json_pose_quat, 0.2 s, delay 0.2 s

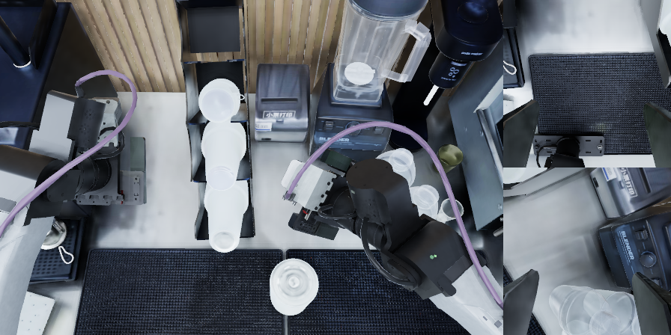R 294 -94 285, 64 54 -54, 76 -42 49, 80. L 271 250 313, 50 -1 -87, -1 -100 0, 87. Camera -3 4 948, 45 3 -89, 3 -100 -2
{"right": {"position": [0.294, -0.094, 0.285], "rotation": [0.016, -0.693, -0.540, -0.477], "gripper": 0.080}, "left": {"position": [0.271, 0.250, 0.313], "rotation": [0.002, 0.967, -0.006, 0.256], "gripper": 0.087}}

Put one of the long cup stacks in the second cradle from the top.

{"right": {"position": [0.301, -0.022, 0.286], "rotation": [0.004, -0.545, -0.644, -0.537], "gripper": 0.079}}
